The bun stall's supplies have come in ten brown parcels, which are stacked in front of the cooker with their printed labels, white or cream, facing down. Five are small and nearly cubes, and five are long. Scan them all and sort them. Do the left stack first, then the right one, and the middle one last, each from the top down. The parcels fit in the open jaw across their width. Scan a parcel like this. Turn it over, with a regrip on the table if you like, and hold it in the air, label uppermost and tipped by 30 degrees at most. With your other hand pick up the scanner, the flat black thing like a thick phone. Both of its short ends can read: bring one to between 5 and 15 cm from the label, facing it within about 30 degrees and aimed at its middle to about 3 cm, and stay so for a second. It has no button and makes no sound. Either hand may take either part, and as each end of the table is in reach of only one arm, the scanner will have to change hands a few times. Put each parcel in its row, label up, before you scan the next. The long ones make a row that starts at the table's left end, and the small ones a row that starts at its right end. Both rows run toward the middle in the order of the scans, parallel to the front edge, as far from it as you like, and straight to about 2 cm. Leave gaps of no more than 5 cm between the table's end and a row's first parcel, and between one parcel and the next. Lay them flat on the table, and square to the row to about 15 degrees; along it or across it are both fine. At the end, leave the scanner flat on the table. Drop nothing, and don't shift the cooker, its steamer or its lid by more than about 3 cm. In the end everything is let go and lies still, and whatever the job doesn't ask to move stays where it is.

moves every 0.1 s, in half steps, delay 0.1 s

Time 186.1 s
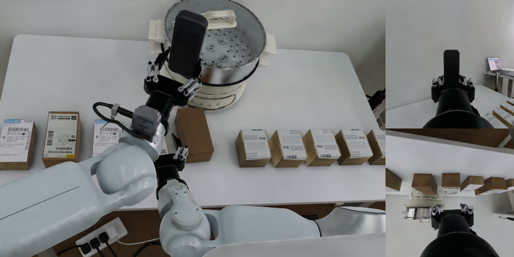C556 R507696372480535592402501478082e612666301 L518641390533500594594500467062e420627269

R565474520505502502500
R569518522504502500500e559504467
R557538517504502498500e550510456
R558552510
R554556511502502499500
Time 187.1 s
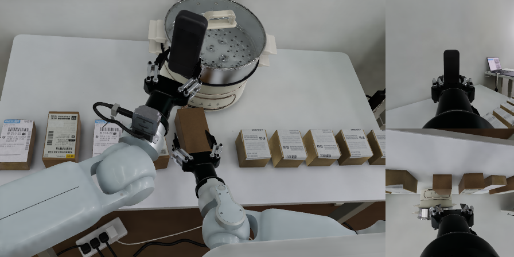C556 R530699379481528594402499480082e632664294 L518641390533500594594500467062e420627269

R524526504
R517522503
R513516500
R512514501
R512516501
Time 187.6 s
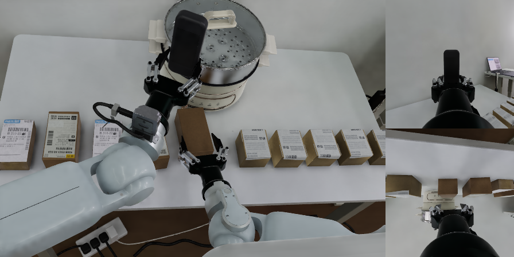C556 R534704381482526595402500481082e634664292 L518641390533500594594500467062e420627269

R512516501
R512516501
R506510499
R504506498
R499504498
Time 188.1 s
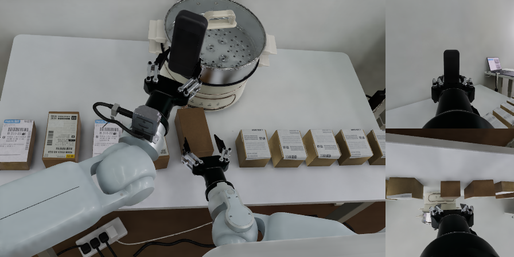C556 R537706381482526595402500481082e636663291 L518641390533500594594500467062e420627269

R499504498
R499504498
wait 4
R500506500
R499512503
R499514503
